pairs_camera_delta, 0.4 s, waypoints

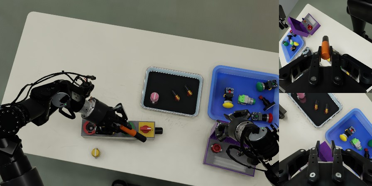R 290 94 1199, -19 -15 97, 77 -64 5, 30. L -45 120 1170, 71 46 54, -68 65 34, 23. Camera 1374, 0 -25 -97

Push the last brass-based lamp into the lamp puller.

R: position x=+77 y=+96 z=+21 rotation rx=-0.2 ry=-5.8 rz=+0.2 grip=+1 | L: position x=+0 y=+0 z=+0 rotation rx=+0.0 ry=+0.0 rz=+0.1 grip=-14
